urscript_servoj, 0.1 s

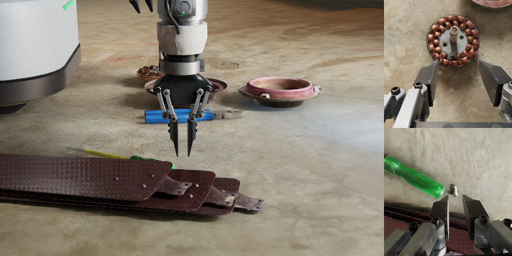R joints 14 44 -144 67 46 13 -7, 278 -532 43, 0 0 -100, 100 0 0, 17. L joints 10 -20 90 -128 -65 20 -32, 217 157 196, 30 -30 -90, -70 -71 0, 45. Camera 228 -1454 363, 7 95 -29, 100 -7 0
servoj([0.2480, 0.7729, -2.5052, 1.1737, 0.8005, 0.2222, -0.1245]) # right
rq_move(212) # right
servoj([0.1708, -0.3437, 1.5696, -2.2380, -1.1383, 0.3517, -0.5644]) # left
rq_move(141) # left

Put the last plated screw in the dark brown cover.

servoj([0.2171, 0.7760, -2.4933, 1.1365, 0.8070, 0.2396, -0.1285]) # right
rq_move(211) # right
rq_move(139) # left
